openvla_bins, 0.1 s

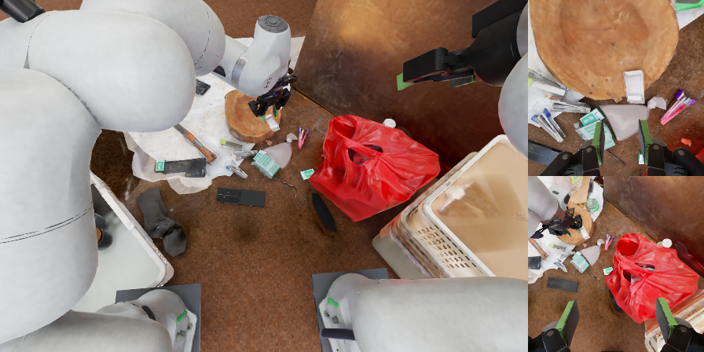R 266 -156 418, -11 -10 99, 99 -7 11, 88. L 17 -211 879, -1 36 93, 91 -39 16, 42. Camera 883, 5 -39 -92

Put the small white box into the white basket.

128 128 128 128 128 128 255 129 128 131 128 127 128 124
